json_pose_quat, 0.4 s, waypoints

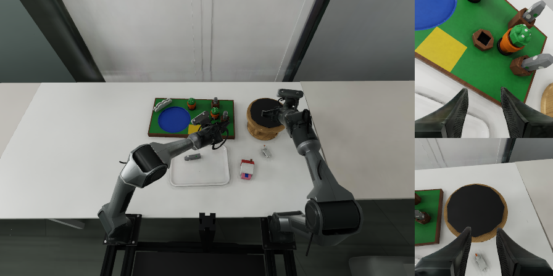R 368 -306 254, 69 -14 -71, -17 -99 3, 32. L 399 -46 82, 59 -2 -81, 44 -83 34, 43. Camera -137 -21 907, 52 0 -86, 0 -100 0
{"right": {"position": [0.368, -0.306, 0.254], "rotation": [0.044, 0.921, -0.072, 0.380], "gripper": 0.032}, "left": {"position": [0.399, -0.046, 0.082], "rotation": [0.100, 0.910, 0.276, 0.295], "gripper": 0.043}}

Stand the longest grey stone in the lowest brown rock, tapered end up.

{"right": {"gripper": 0.033}, "left": {"position": [0.366, -0.007, 0.076], "rotation": [0.170, 0.862, 0.459, 0.133], "gripper": 0.044}}
